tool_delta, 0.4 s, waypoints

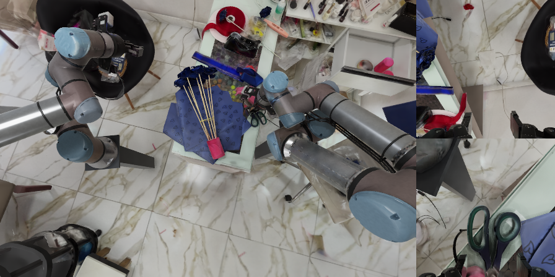R 225 972 316, -1 100 0, -88 -1 -47, 65. L -294 749 508, 24 82 52, -91 0 42, 53. Camera 1014, -1 98 18, 100 1 0

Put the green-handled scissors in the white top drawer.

R500500525500500500499 L500500500500500500499
